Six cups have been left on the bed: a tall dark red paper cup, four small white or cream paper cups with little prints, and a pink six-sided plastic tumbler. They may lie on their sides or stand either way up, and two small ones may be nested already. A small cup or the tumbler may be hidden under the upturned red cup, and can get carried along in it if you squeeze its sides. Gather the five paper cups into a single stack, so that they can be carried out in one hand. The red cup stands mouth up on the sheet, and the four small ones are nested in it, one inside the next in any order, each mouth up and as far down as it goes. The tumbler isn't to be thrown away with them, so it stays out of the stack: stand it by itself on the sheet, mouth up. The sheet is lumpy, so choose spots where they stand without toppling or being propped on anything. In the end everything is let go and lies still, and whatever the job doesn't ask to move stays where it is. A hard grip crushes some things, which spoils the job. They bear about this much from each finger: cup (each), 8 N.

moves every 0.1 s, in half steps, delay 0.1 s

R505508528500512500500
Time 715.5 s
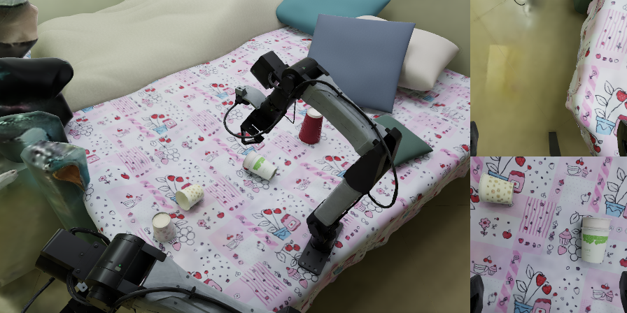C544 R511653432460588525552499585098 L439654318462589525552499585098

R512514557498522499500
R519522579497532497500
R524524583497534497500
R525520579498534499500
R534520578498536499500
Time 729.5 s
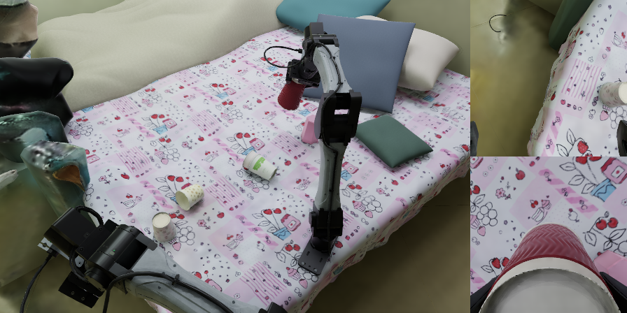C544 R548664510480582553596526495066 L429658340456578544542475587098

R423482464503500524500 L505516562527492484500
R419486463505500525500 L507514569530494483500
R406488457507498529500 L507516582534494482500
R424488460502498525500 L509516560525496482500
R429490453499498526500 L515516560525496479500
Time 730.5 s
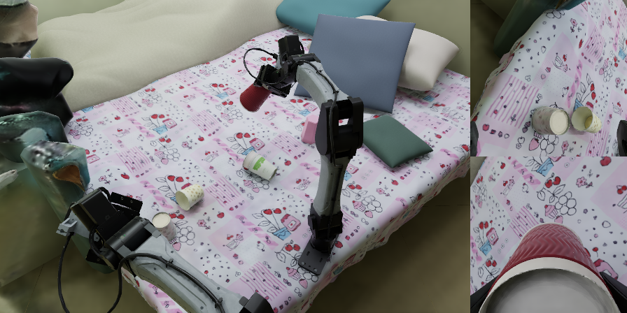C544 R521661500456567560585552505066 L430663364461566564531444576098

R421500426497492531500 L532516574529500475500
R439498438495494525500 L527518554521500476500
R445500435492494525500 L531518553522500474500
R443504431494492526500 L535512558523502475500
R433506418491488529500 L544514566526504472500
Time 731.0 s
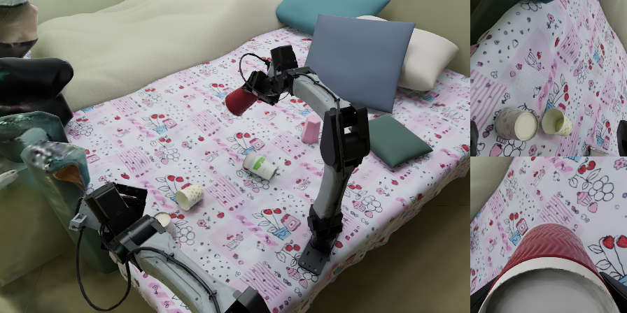C544 R509661491443557558576565511066 L434664376466558574524429566098

R449504431491492523500 L535516548519504474500
R454506430491492523500 L539518546518504473500
R454510422491490526500 L543514552520504473500
R447514408490486528500 L553514561523506470500
R460510427488488521500 L542516543516506475500
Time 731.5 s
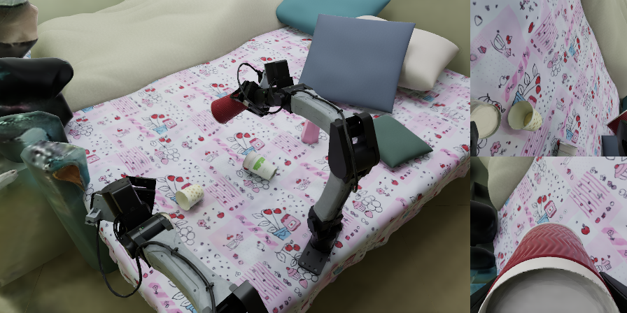C544 R499662478430547553563576516066 L440666387474550583516418555098

R464512425486488520500 L543518539515506473500
R465514418488488524500 L548514543518506473500
R459518403487484525500 L560516550520508467500
R471514423486488520500 L549516538513508472500
R476518423485486518500 L550518534512508471500
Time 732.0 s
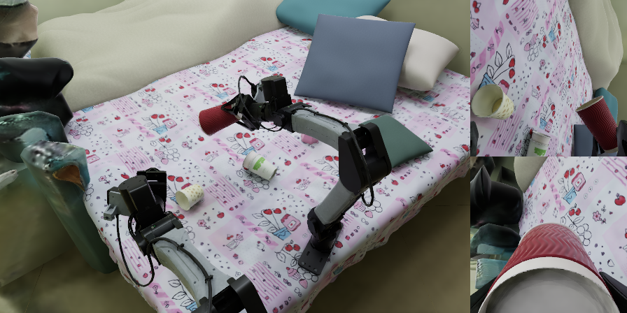C544 R492663465419538545550584518066 L448668395483543589505411544098

R477520415486484520500 L554512535515510470500
R473526399483482523500 L565514541517512467500
R479520422484486516500 L552516531510510472500
R485524422481484516500 L555518525507510470500
R489524423484484516500 L555512525509512471500
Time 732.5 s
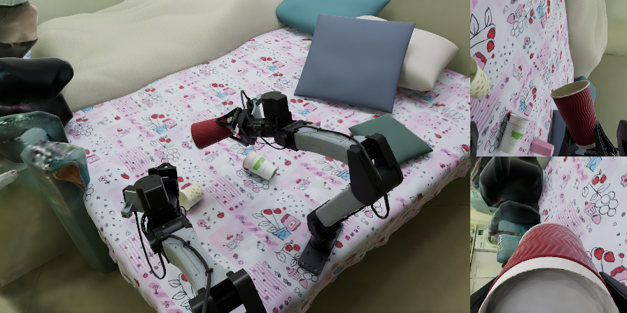C544 R489665452412529537538591519066 L456669401491536593494407536098

R490528413483482514500 L559512526512512471500
R492524423483484514500 L553514524509512474500
R492518444487488510500 L540516515504510477500
R496520452486490507500 L535512511503508481500
R498518456488492505500 L533508510503508484500
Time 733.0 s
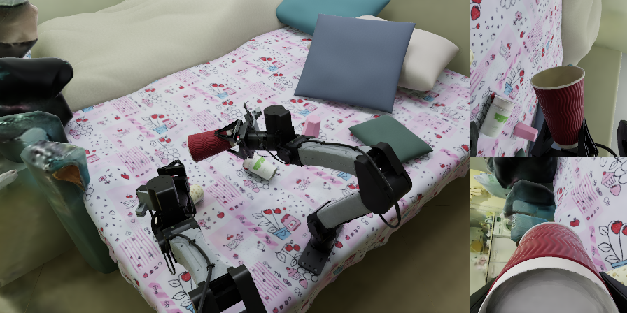C544 R487668440407523528528594518066 L464670405499530595483406530098

R498518456489492507500 L535508511504510485500
R499516460490492505500 L531508510503508487500
R498518465489492504500 L528510508502508488500
R500516466490492502500 L528510508502508488500
R498516465492492504500 L525508508502508488500
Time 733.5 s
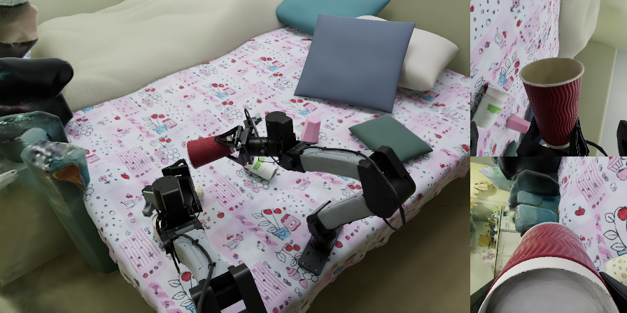C544 R487669436405520524524596516066 L467670406503528596479406528098

R498514465492492504500 L528508508501508490500
R499514470492494504500 L523508507501508493500
R501512477492496501500 L519508506502508494500
R500512482493498499500 L515508504501506496500
R499512483493498499500 L514510502498506496500
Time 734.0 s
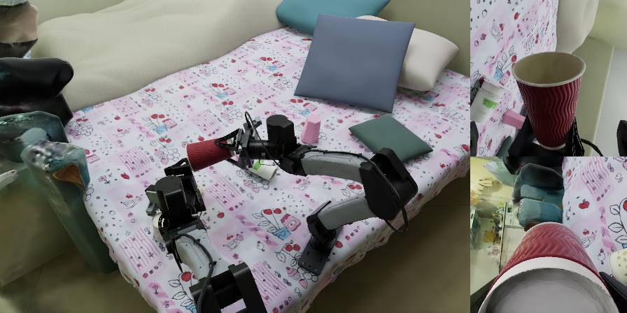C544 R487669433404518521521596516066 L469670407505526596476407527098

R499514483494498498500 L513508503498506496500
R502514486494498498500 L513506503500506497500
R501512490 L512506502
R501508496 L507504501
R500506497
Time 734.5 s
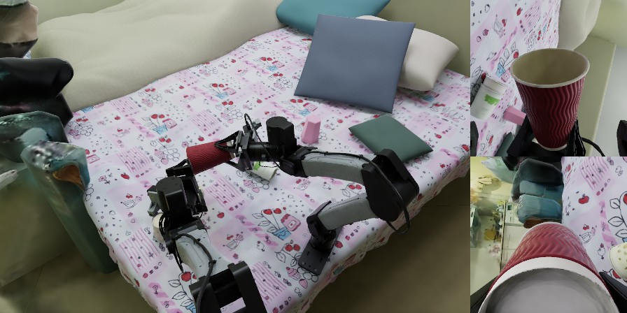C544 R487670431404519520522597514066 L471671407507527596475407528098

hold
hold
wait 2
L512498505498494496500
L524496512498490493500
L520500530498488493500
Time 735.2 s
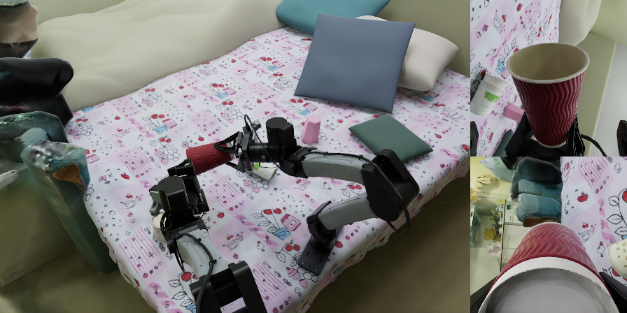C544 R487671431404519519522597513066 L474671408510527596474408528098

L501504543498488496500
L485506555500488500500
L480494564504488501500
L481472547509490505500
L484468544509490505500
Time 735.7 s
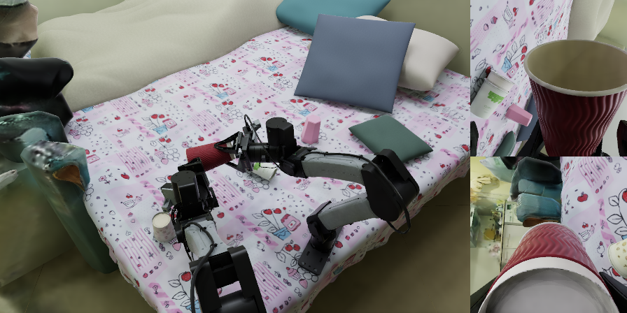C544 R487671431404519519522597513066 L477678417509530595470410532098

L482468543509492505500
L484470547507492504500
L484474534507492504500
L485474530506492505500
L487476528505494504500
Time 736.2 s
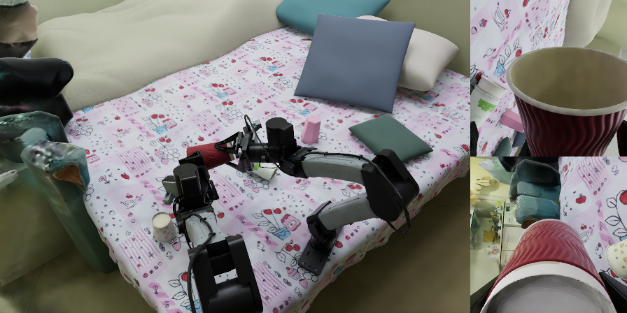C544 R487671432404520521523597513066 L477678422508529595471409530098

R500496497 L487478531505494504500
R500496497 L488480529505494504500
L490482528503494503500
L490484528503494503500
L489484522503494503500
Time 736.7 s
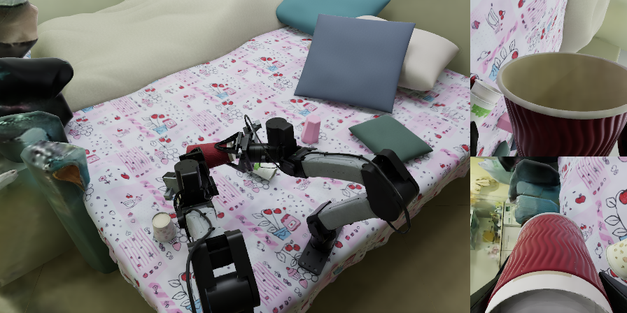C544 R487671432404520520523596513066 L476678426507528596471409529098

L490486515503494503500
L490486512503494503500
L490486512503494503500
L490486512
L491486511
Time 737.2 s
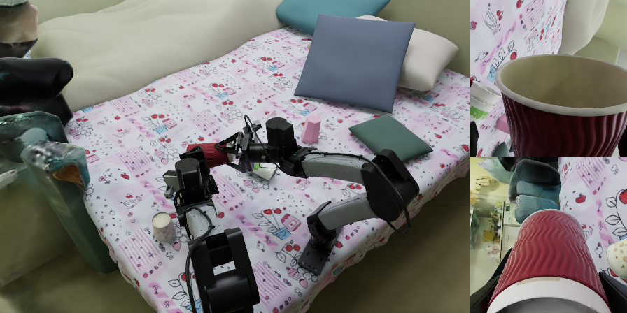C544 R487671431404520520523597513066 L476678427507528596471409529098

L491486508
L492488506
R500502506 L495490503
R499502507 L497492500
R499502507 L498494499
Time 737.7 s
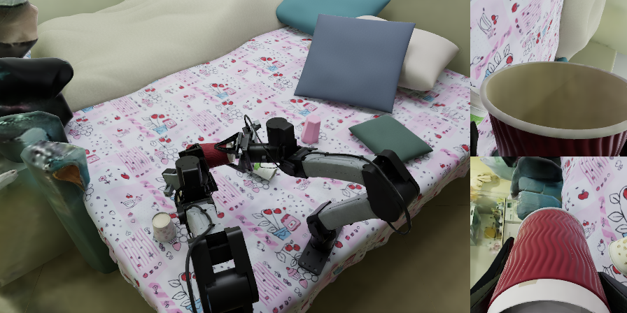C544 R487671430404519518522597514066 L475677428504527596471408527098

R499502507 L500494500
R500502506 L500494500
R499502504 L500494500
R499502504 L498496499
R499502504 L500496500
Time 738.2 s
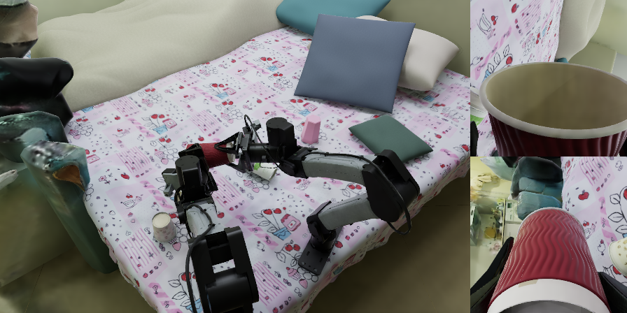C544 R487671431404519519522597514066 L475676429504527596471408527098

L500496500
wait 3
L499498504502502504500
L497498510501504508500
L494502513501504511500
L493510515500504516500
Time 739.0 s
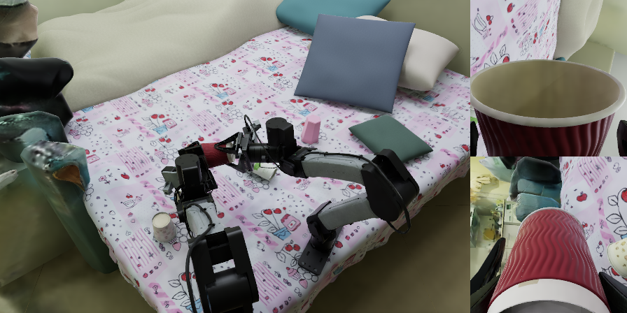C544 R487671431404520519522597513066 L475674430504526597473407526098

L495518512498504512500
L496518507498502509500
L497512503499502507500
L497510503
L497510503
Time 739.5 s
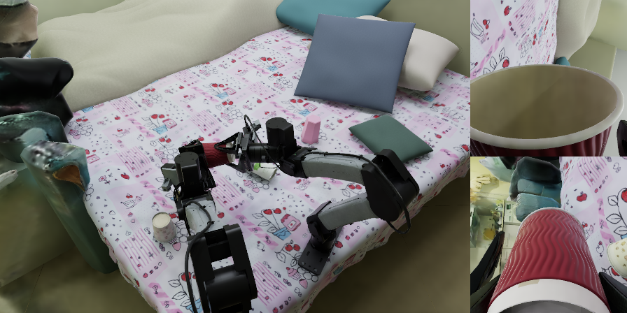C544 R487671431404520519522597513066 L474675431504526596477406526098

L497510503
L497510500
L497506500
L500502500
hold
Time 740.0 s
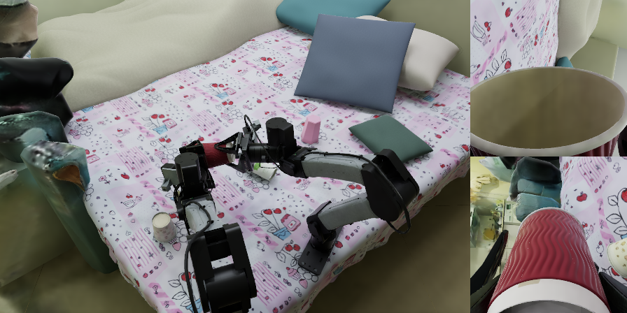C544 R487671431404520519522597513066 L474676431504526596479406527098

hold
L501502498498500499478
L501502498498500499478
L501502498498500499490
hold
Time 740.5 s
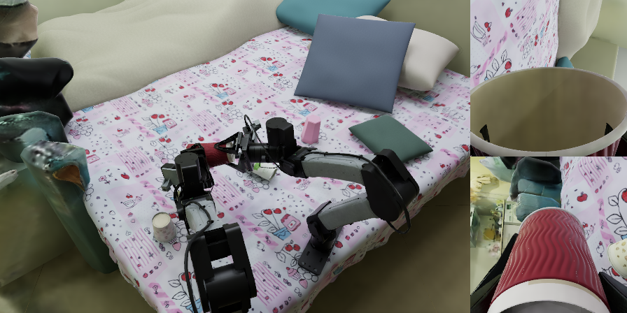C544 R487671431404519519522597514066 L474676431504526596479406527078

hold
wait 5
R500500500500500500520
R500500500500500500520
R500500500500500500510
L500496500
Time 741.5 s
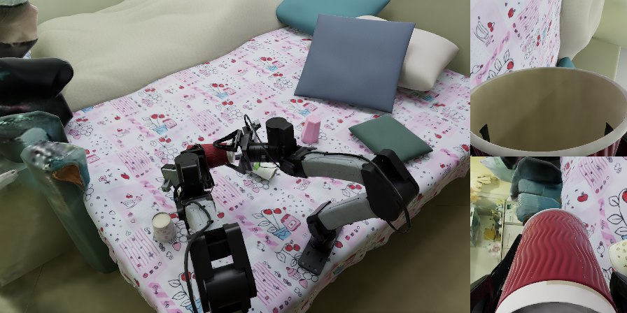C544 R487671431404519519522597514084 L474677431504528596479406528078

L500496500
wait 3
R529496493
R558490487
R558486487
R558498497503500497500 L501494480502502504500
R562524508499500486500 L504492459502502510500
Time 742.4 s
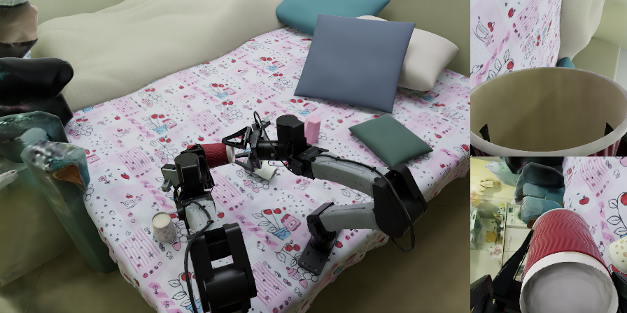C544 R495668431404520522523596513084 L474677431504527596479406527078

R562532532504504477500 L512502455502504523500
R552520547512504473500 L514498465504506532500
R534510547517502477500 L511498478504506535500
R538512551518502476500 L512506479503506537500
R549522554513506472500 L514510480503504539500
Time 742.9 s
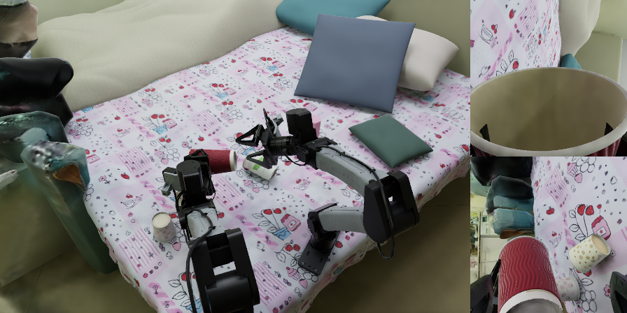C544 R506675439412538527541591509084 L476679426504526596492404526078

R553518558516506472500 L518508481503504539500
R556514558519506471500 L518506481502504541500
R563516559517508470500 L515506482502504541500
R569518561517508467500 L514504480504502542500
R549512544515506476500 L510500482503502534500
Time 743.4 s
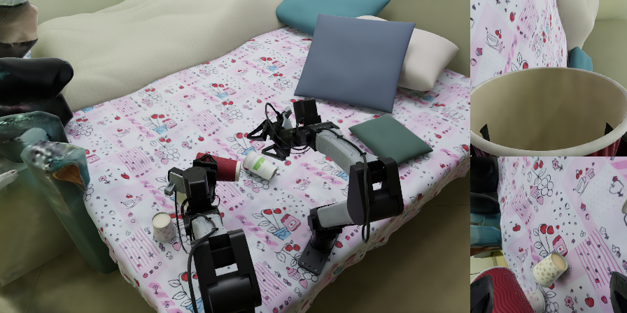C544 R518679451423553535559581509084 L479682425504525597514404524078

R552510541512504476500 L510502482501500533500
R563512543509506474500 L510500482503500534500
R576516556509510468500 L514504480503502537500
R556512542509506477500 L510502482503502531500
R559512539508504475500 L508504481501500533500
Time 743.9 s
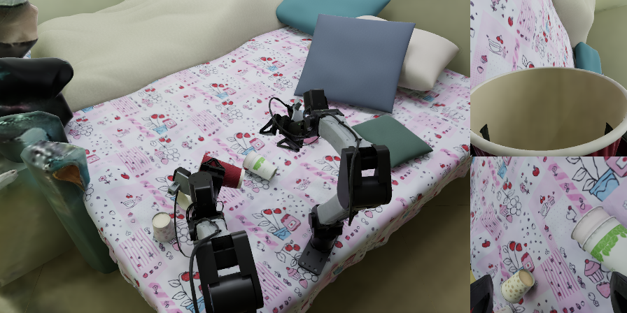C544 R528681460434563541571569509084 L482684423502524597530407522078

R567514541505506473500 L511502481502500535500
R580514551506508468500 L514504480502502538500
R563512540505506473500 L510500482503500531500
R564514539505504473500 L507502480501500533500
R570516541502504470500 L510504479503500534500
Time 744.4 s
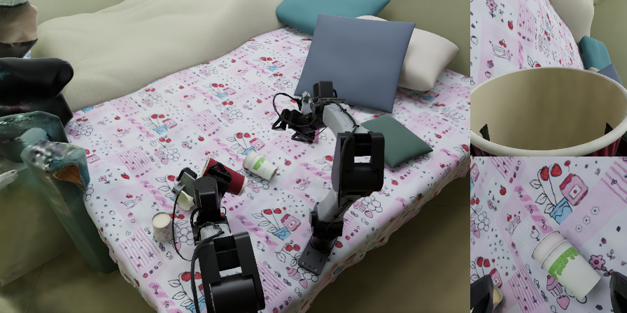C544 R540683468446572545582557508084 L484686421501524597546414521078

R581518550501506467500 L511504478502502538500
R564516539502504473500 L510504479501500533500
R566516537500504472500 L510502479501500533500
R570516541498504472500 L510502479503500534500
R581518550497506466500 L511504478502500538500
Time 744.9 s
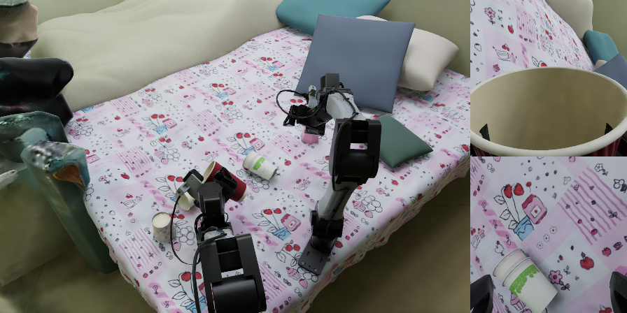C544 R552685478461579547591541506084 L486687419500522598561422518078

R566518537496506473500 L507502480500500531500
R564520539498506472500 L508502478501500533500
R570520544496506471500 L509500477503500534500
R578524553496506468500 L511504475500500537500
R566522537495506472500 L508504478500500531500
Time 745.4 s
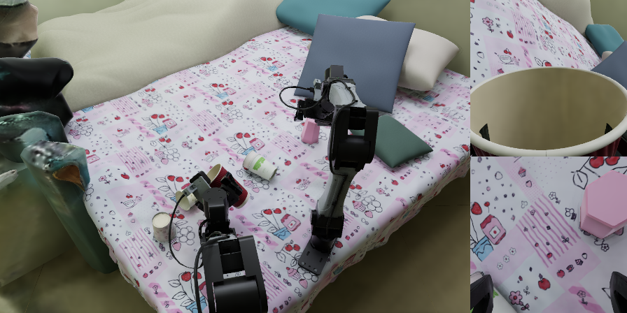C544 R563688489477585547597524504084 L488689417499521598574434515078

R563524537495506472500 L508502475502500538500
R562522542495506472500 L510504472501500543500
R557520535495506478500 L511506475501500540500
R542518515494506485500 L510506472501500543500
R527510502496504492500 L511508468501500548500
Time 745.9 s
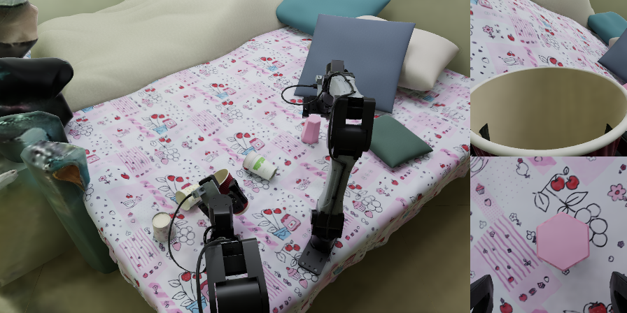C544 R571691496490588546599510503084 L491691414497519598586450512078

R520506498497504495500 L514512462500500555500
R515508497 L513510463499500557500
R514508496 L506506471498500546500
R513510498 L504504474499498541500
R511508496 L504500474500498537500
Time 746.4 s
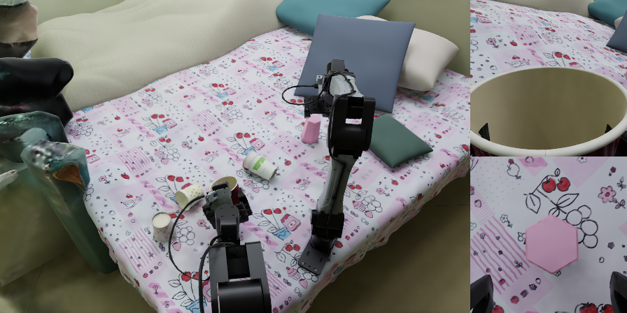C544 R573691497492588546600507503084 L494693410495518598596475509078

R507506498 L505504473500498534500
R504502498 L504502474500498531500
L504502474500498531500
L504502474500498531500
L505502475500498528500
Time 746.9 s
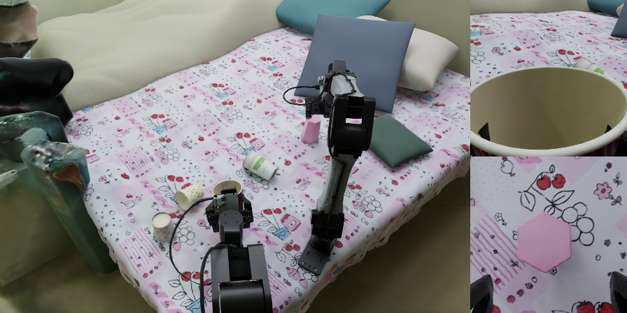C544 R574692496493589545600507502084 L495694407494516598599491508078

L501500480500498521500
L499498486500498516500
L498498487499496510500
L498498487499496507500
L498498487500496506500
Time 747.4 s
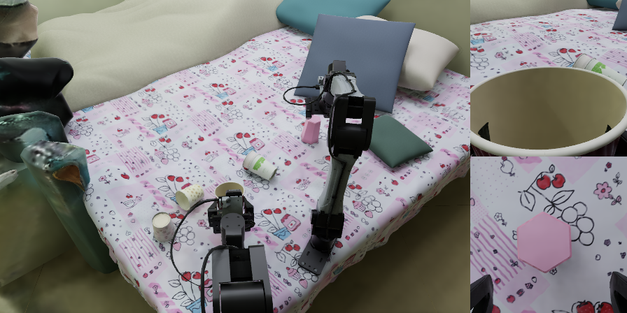C544 R574692496493589545600507502084 L496695406493516599600498507078

L498498487500498506500
L499498492
L500498494
hold
hold
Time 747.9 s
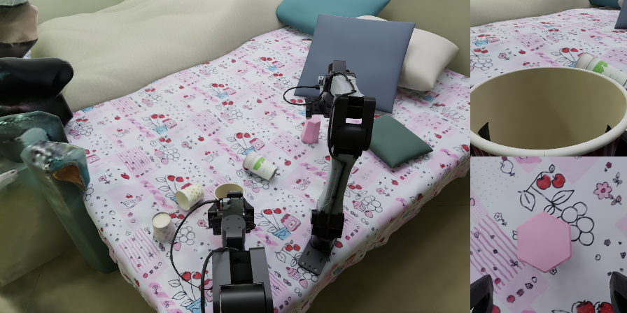C544 R574692496493589545600507502084 L495694404492515598600501508078

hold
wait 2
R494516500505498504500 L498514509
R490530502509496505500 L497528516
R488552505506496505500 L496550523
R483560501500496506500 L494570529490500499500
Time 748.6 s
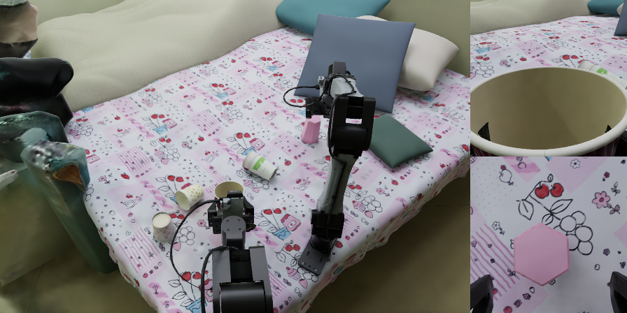C544 R574695499493587549600507502084 L495695405491512599600501508078

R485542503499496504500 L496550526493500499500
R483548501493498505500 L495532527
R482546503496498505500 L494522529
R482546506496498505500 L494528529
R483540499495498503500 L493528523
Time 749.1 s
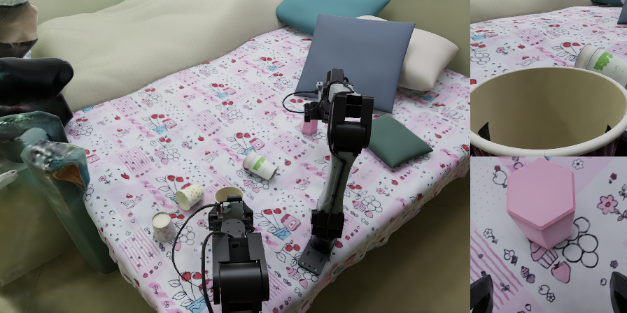C544 R574701502493586551600507502084 L495702408491514599600501508078

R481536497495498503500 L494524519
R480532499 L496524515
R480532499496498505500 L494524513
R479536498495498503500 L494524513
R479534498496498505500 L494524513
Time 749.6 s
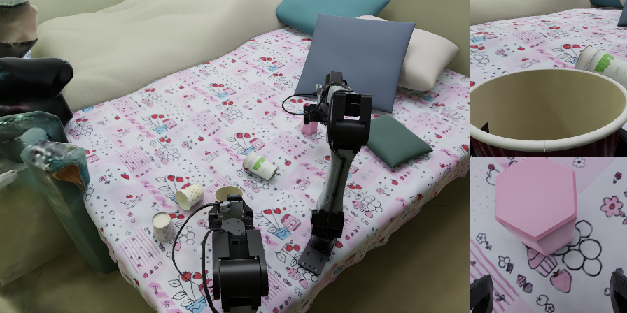C544 R575704504493586550600507502084 L495702409491513599600501508078

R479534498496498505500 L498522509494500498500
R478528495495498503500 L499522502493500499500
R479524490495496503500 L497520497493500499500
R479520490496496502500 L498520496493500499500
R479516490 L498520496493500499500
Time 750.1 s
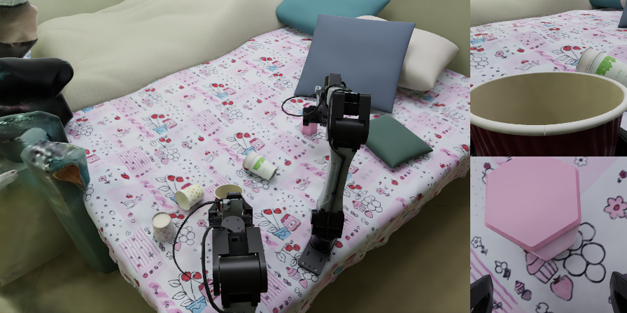C544 R574706505493586550600508502084 L495702411491512599600501508078

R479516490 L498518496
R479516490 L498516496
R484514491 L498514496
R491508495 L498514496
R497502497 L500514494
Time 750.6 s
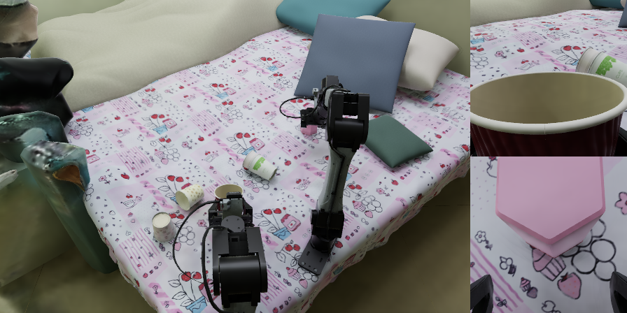C544 R572709503491587549600508503084 L495702411491512599600501508078

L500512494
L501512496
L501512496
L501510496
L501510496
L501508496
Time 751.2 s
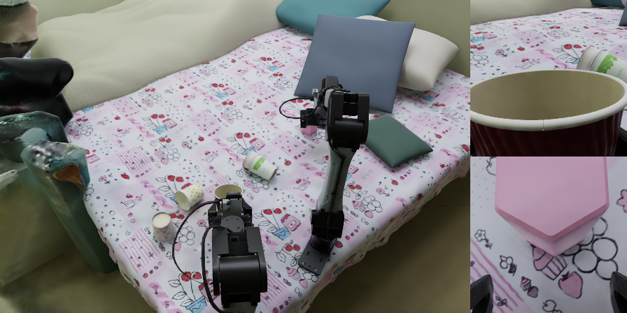C544 R572709503491587548600508503084 L495703411491513599600501509078

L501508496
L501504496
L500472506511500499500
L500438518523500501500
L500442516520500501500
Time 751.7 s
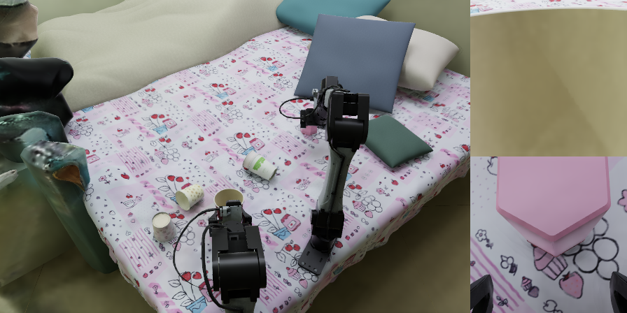C544 R572709503491587548600509503084 L495711408492522597600501508077

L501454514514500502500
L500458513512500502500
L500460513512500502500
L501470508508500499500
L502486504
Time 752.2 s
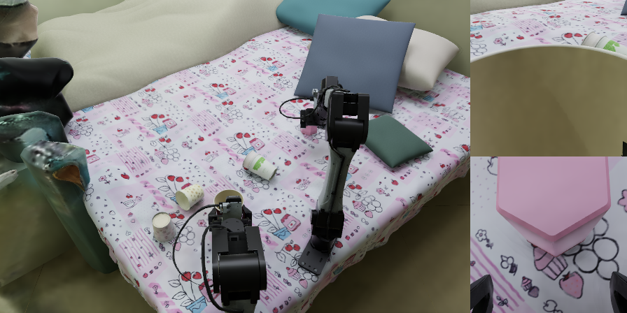C544 R572709503491587548600509503085 L495706410491516598600501508077

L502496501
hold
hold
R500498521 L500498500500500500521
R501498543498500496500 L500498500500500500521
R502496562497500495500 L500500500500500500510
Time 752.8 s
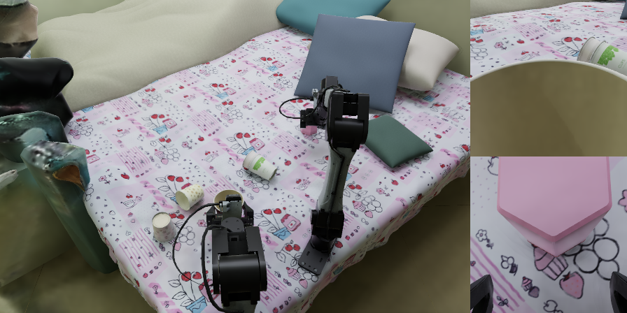C544 R571709505491587548600509503085 L495705410491516598600501508097

R504494569496502492500
R510492566498502490500
R512492563499504489500
R514496546501504490500 L504494474
R514498527501504493500 L504484449
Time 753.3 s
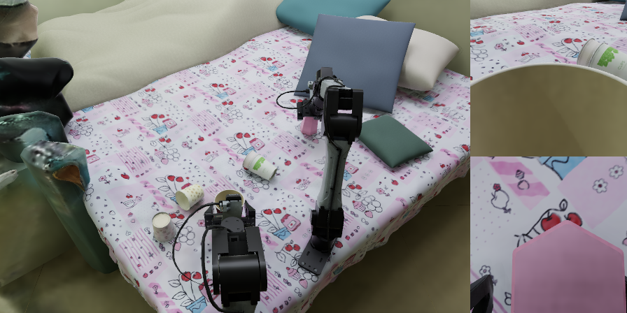C544 R571708516492588546600506504085 L495704410491515599600501509097

R512500513500504494500 L505482429
R511498512 L504494430
R511498512 L505506439493500499500
R510498513 L503516453492500501500
R508500509 L504520459490500499500
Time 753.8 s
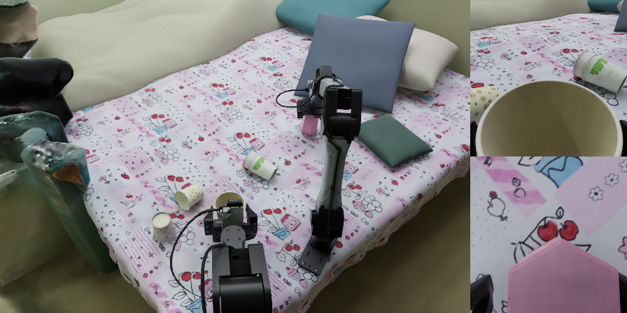C544 R571708517494589546600505504085 L495696399491511599600501509097

R506502505 L504524461490500499500
R503502503 L503524463490500499500
L503524466490500499500
L501524467490500499500
L501524467490500499500
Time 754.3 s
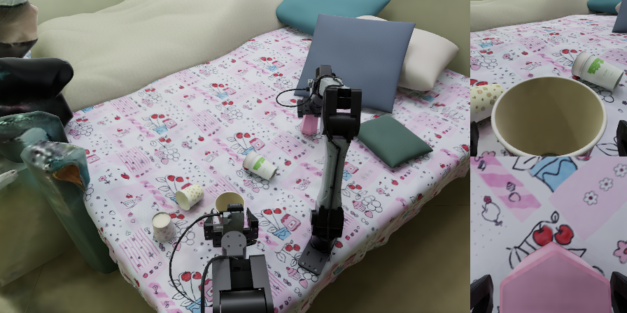C544 R572708518496589546600503503085 L496695395491511599600501509097

L503526469490500499500
L502526473490500499500
L501530477490500499500
L501532483490500499500
L501534483488500498500
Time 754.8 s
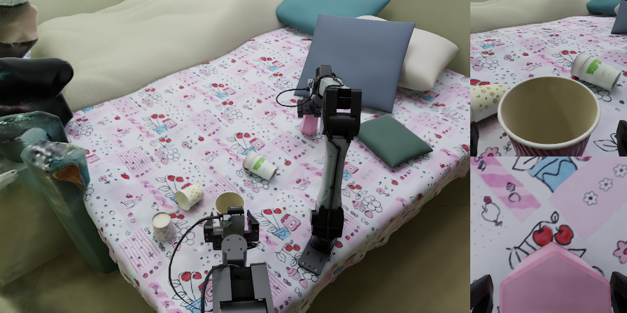C544 R572708518496589546600503503085 L496694393491511599600501509097

L501532483490500499500
L500532484490500499500
L502524488492500501500
L502516494494500500500
L500510497
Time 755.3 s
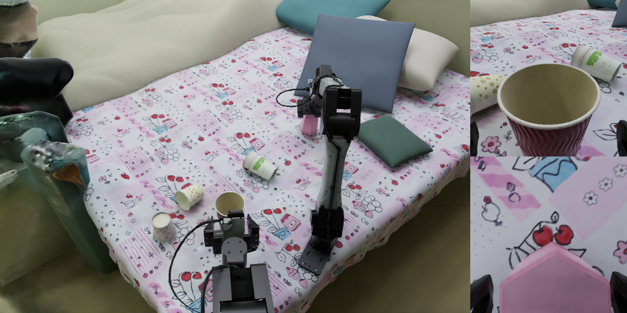C544 R572708518496589546600503503085 L496697391491514599600501509097

L498506499
L498504499
L500504500
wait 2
R500500500500500500467
R500500500500500500467
R500500500500500500484
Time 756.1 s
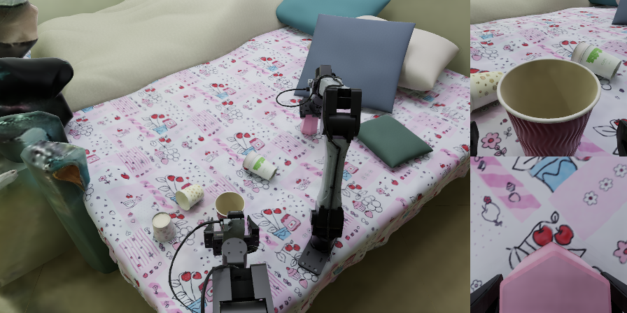C544 R572708518496589546600503503054 L496697391491515599600501509097

hold
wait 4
R501470498
R501442498
R503418505
R504408511508500499500
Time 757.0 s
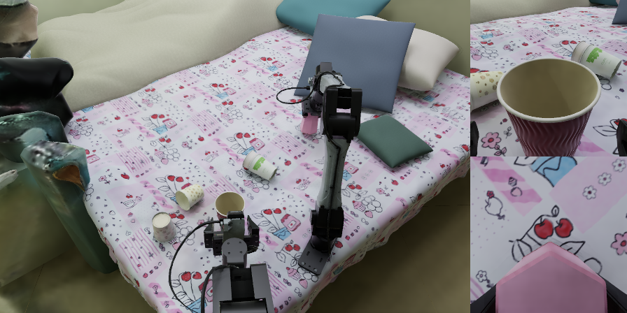C544 R572703517495590543600504503054 L496697391491515599600501509097

R504434508506500500500
R503462505
R503482503
R503494500
R503494503
